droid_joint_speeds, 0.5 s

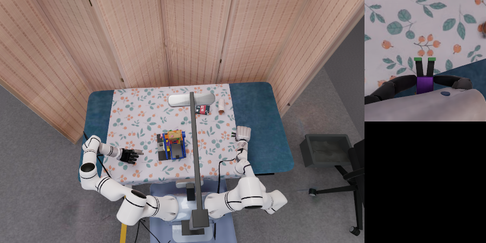R joints -4 -114 62 -110 -37 53 250, 418 -328 110, 29 20 -94, 94 -27 23, 25, tips -8 97 120, -21 118 148, -26 82 95, -39 82 75, -56 86 66. L joints -37 -75 -42 -41 -139 72 136, 339 275 124, 30 -95 3, 12 1 -99, 54, tips 19 87 124, 37 138 142, 39 81 90, 54 82 79, 65 87 60. Camera -110 31 1359, 46 -1 -89, -7 -100 -2

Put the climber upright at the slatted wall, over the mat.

[-0.28, 0.03, -0.53, 0.05, -1.09, -0.29, 0.38, 1.00, 0.000, 0.000, 0.000, 0.000, 0.000, 0.000, 0.000, 0.000, 0.000, 0.000, 0.000, 0.000, 0.000, 0.000, 0.000, 0.00, 0.00, 0.00, 0.00, 0.00, 0.00, 0.00, 0.41, 0.000, 0.000, 0.000, 0.000, 0.000, 0.000, 0.000, 0.000, 0.000, 0.000, 0.000, 0.000, 0.000, 0.000, 0.000]
